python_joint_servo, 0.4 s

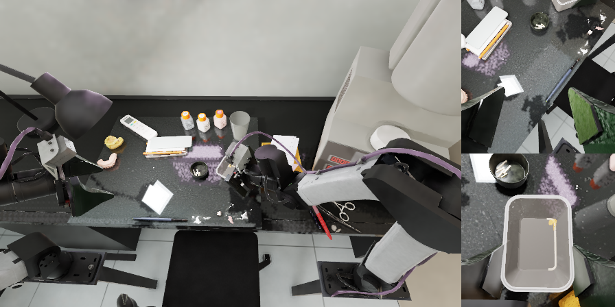R joints 48 102 39 35 -6 -16, 287 -69 37, 51 72 -47, 86 -48 19, 74. L joints -27 32 38 -37 22 13, 167 253 193, 55 -69 -47, -79 -62 0, 86. Camera -61 -81 645, 57 5 -82, 4 -100 -3
right.servo_j([0.832, 1.786, 0.676, 0.617, -0.112, -0.276])
right.gripper.move(0.074)
left.servo_j([-0.468, 0.551, 0.666, -0.653, 0.383, 0.219])
left.gripper.move(0.086)

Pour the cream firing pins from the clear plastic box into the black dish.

right.servo_j([0.830, 1.786, 0.676, 0.617, -0.123, -0.271])
right.gripper.move(0.065)
left.gripper.move(0.087)
